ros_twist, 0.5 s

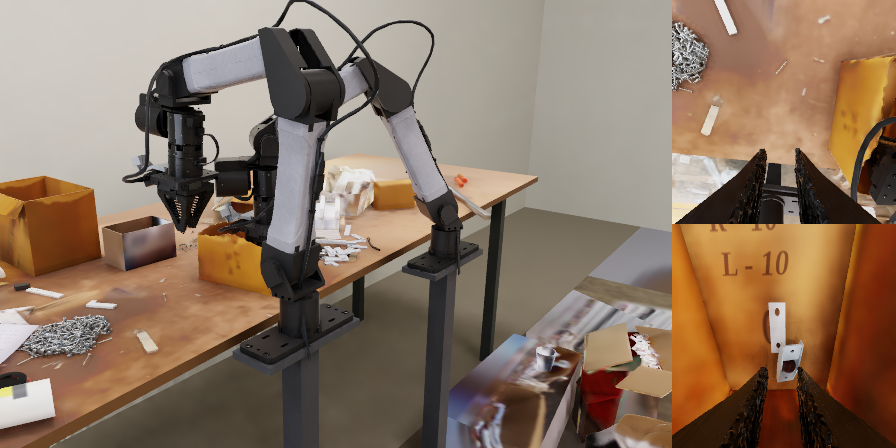R 221 74 38, 0 0 -100, 15 -99 0, 27. L 250 248 156, 8 2 -100, 16 -99 -1, 26. Camera -580 854 454, 60 -74 -29, -78 -63 0

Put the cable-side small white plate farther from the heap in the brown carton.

right_twist: {linear: {x: 0.000, y: -0.001, z: 0.035}, angular: {x: 0.00, y: 0.00, z: 0.00}}
right_gripper: {position: 0.026}
left_twist: {linear: {x: 0.000, y: 0.000, z: 0.000}, angular: {x: 0.00, y: 0.00, z: 0.00}}
left_gripper: {position: 0.026}
